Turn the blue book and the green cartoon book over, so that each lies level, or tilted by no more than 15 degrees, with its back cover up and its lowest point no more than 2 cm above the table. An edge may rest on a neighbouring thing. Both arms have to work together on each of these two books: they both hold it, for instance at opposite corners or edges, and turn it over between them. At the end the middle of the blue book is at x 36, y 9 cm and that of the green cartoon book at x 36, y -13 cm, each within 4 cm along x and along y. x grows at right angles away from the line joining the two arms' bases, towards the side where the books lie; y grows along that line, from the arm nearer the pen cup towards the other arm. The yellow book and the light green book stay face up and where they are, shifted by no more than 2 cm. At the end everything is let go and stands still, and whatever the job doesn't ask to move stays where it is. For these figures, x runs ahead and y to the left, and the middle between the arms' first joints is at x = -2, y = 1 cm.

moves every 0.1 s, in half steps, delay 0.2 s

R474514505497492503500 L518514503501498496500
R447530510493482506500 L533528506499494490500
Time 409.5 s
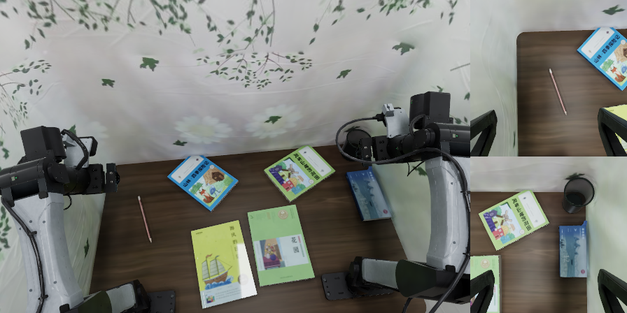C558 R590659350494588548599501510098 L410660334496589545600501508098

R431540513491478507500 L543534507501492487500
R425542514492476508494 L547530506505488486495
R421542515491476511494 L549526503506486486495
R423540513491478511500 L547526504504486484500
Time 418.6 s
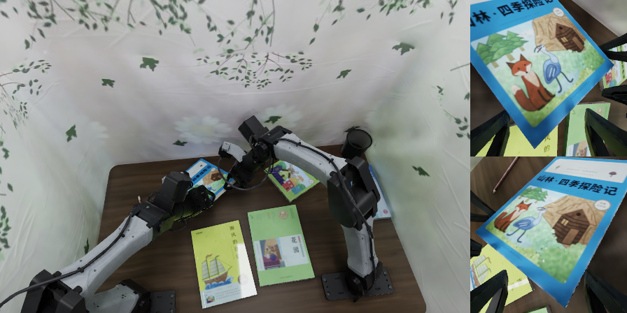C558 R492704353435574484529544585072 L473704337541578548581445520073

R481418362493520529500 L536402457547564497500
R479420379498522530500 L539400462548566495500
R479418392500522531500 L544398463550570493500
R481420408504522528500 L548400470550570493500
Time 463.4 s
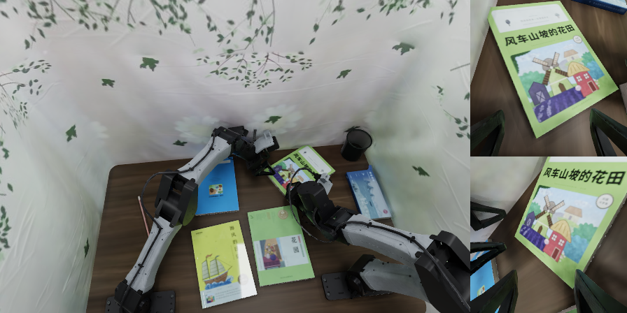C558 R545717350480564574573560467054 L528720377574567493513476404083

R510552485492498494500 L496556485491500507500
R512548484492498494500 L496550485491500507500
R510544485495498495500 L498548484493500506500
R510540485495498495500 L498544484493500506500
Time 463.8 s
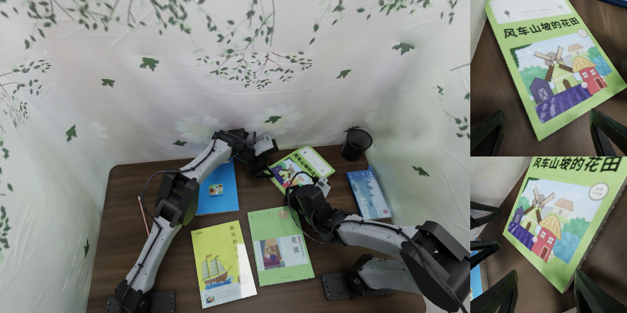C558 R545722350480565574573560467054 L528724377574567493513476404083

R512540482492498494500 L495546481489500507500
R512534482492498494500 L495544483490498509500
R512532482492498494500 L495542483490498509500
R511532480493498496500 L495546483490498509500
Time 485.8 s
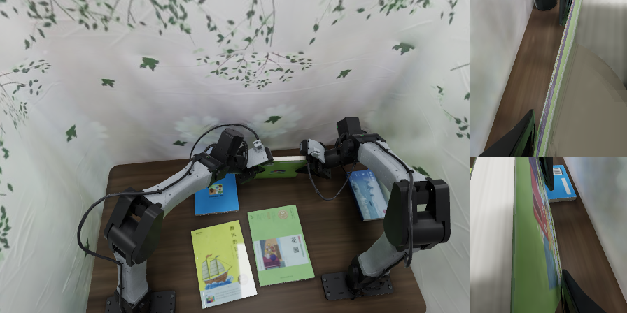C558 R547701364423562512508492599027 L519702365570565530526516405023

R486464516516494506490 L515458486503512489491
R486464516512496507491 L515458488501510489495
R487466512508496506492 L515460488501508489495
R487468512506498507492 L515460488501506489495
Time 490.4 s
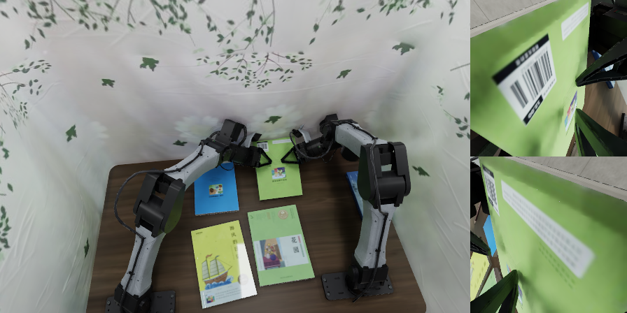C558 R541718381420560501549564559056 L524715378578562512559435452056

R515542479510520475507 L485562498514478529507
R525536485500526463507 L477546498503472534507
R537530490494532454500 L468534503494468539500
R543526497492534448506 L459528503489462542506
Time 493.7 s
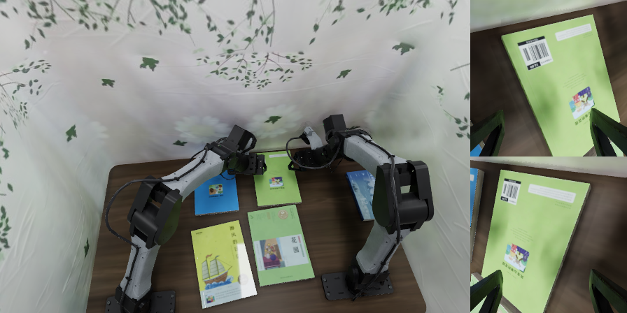C558 R552715373446583516581546536084 L514716372548584526587458474084

R540388479516496504505 L465396454507500496505
R539396475516494504508 L461416448504500499508
R537396475516494504506 L461422448502500499506
R520420490518492503500 L475446470
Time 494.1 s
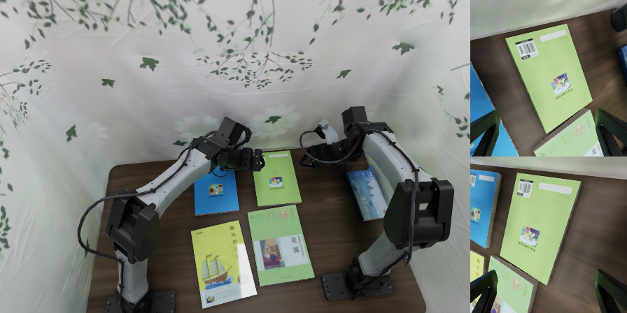C558 R560699367446583518582545535094 L509696365550582529586457473094

R504446507518492503500 L489470489
R494470510513492503500 L496496499
R492478508507494504500 L496506501
R492478510507496504500 L496506501
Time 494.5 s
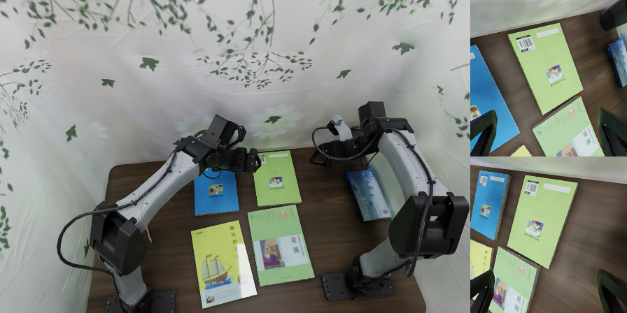C558 R565690364446582520581544538098 L505687360551581530586457472098

R492478510507496504500 L496506501
R494484510507498502500 L498506501
R497492505 L498504501
R497496503
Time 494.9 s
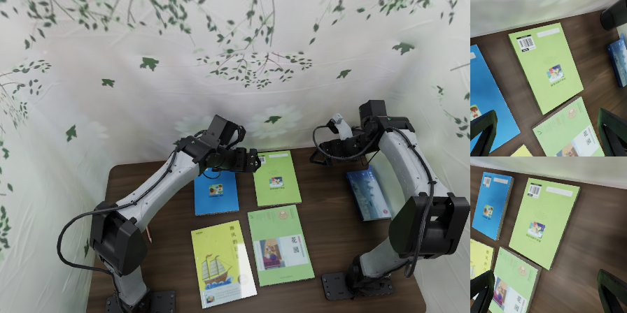C558 R564688365445581521580544540098 L505687360550581530586457472098

R499496502
hold
hold
hold
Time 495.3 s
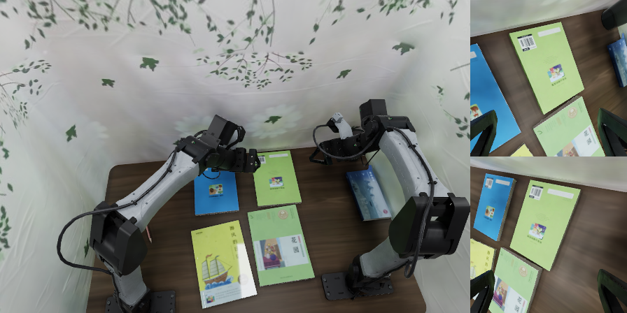C558 R564688365445580522580544541098 L505687360550581530586457472098

hold
hold
hold
hold
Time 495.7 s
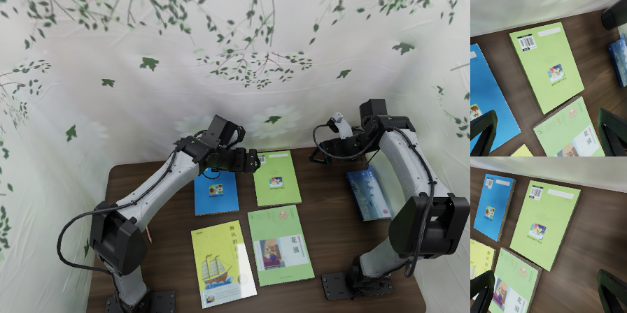C558 R564688365445580522580544541098 L505687360550581530586457472098

hold
hold
hold
hold
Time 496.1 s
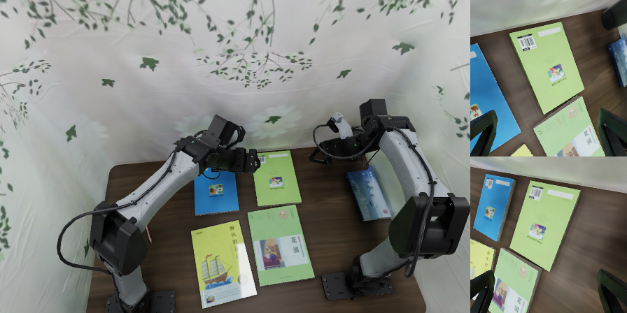C558 R564688365445580522580544541098 L505687360550581530586457472098

hold
hold
hold
hold
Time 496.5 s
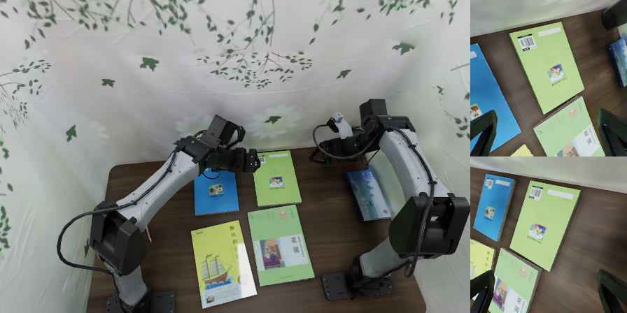C558 R564688365445580522580544541098 L505687360550581530586457472098

done
